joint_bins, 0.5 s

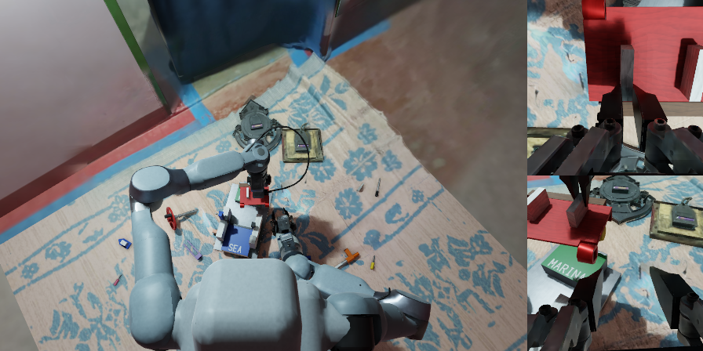R joints -62 48 -34 114 40 -10 51, 385 -80 233, 82 16 -54, 26 -96 10, 41. L joints -15 -75 76 -73 16 -27 64, 476 -7 235, -4 -5 -100, -1 100 -5, 9. Camera 48 -24 1555, 35 0 -94, 0 -100 0

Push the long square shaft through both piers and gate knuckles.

132 69 140 135 144 123 61 107 134 147 131 110 159 109 105 0
